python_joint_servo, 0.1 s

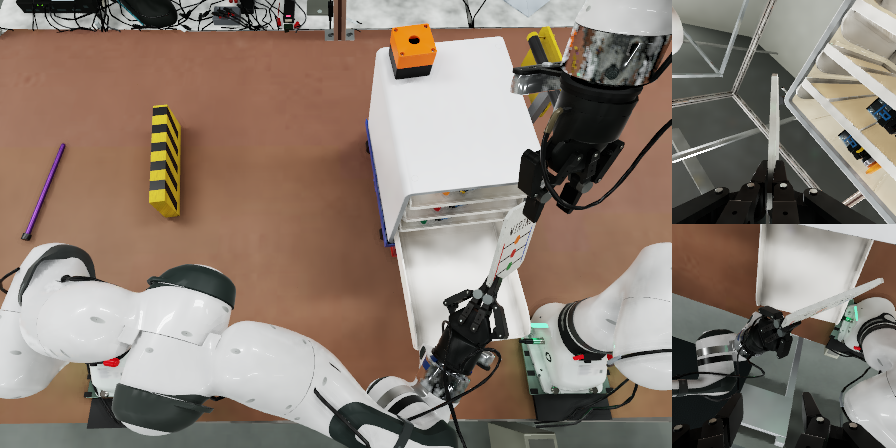R joints 63 -31 -14 -111 20 63 38, 113 -267 538, -50 2 -87, 29 -94 -19, 54. L joints -100 52 -8 -85 122 79 13, 61 -264 317, 81 -43 40, 59 66 -47, 7. Camera -98 20 1039, 36 0 -93, -1 -100 -1
right.servo_j([1.093, -0.540, -0.244, -1.941, 0.348, 1.103, 0.670])
right.gripper.move(0.054)
left.servo_j([-1.739, 0.912, -0.141, -1.475, 2.126, 1.370, 0.233])
left.gripper.move(0.007)

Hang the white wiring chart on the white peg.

right.servo_j([0.988, -0.415, -0.285, -1.843, 0.340, 1.045, 0.954])
left.servo_j([-1.744, 0.879, -0.133, -1.487, 2.139, 1.378, 0.270])
left.gripper.move(0.000)
